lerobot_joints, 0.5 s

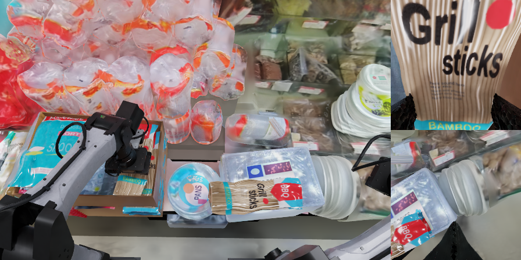R joints -59 79 92 -82 -21 -29, 198 -436 1013, 49 -10 -87, -41 -90 -12, 0. L joints -15 91 70 -69 2 -13, 264 153 845, -1 -3 -100, -5 -100 3, 71. Camera -8 -20 1587, 48 -1 -88, 1 -100 1
{"right_j1.pos": -59.1, "right_j2.pos": 78.6, "right_j3.pos": 91.5, "right_j4.pos": -81.6, "right_j5.pos": -21.4, "right_j6.pos": -29.4, "right_grip.pos": 0, "left_j1.pos": -15.2, "left_j2.pos": 91.3, "left_j3.pos": 70.1, "left_j4.pos": -68.7, "left_j5.pos": 1.7, "left_j6.pos": -12.9, "left_grip.pos": 76}

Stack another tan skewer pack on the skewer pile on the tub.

{"right_j1.pos": -59.1, "right_j2.pos": 78.6, "right_j3.pos": 91.5, "right_j4.pos": -81.6, "right_j5.pos": -21.4, "right_j6.pos": -29.4, "right_grip.pos": 0, "left_j1.pos": -23.8, "left_j2.pos": 92.1, "left_j3.pos": 89.3, "left_j4.pos": -87.1, "left_j5.pos": 2.3, "left_j6.pos": -9.7, "left_grip.pos": 65}
